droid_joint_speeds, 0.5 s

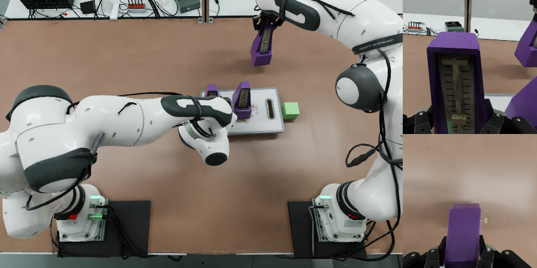R joints 23 41 -1 -66 -2 106 15, 689 -250 219, 0 -5 -100, 14 -99 5, 49. L joints -73 27 4 -115 85 127 -139, 400 -16 153, 87 0 -49, 2 -100 4, 67. Camera -85 17 1041, 35 2 -94, 0 -100 -2

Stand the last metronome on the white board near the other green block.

[0.02, -0.15, 0.00, -0.23, 0.00, 0.08, 0.05, 0.91, -0.01, -0.01, 0.01, 0.00, 0.00, -0.01, 0.01, 0.00]
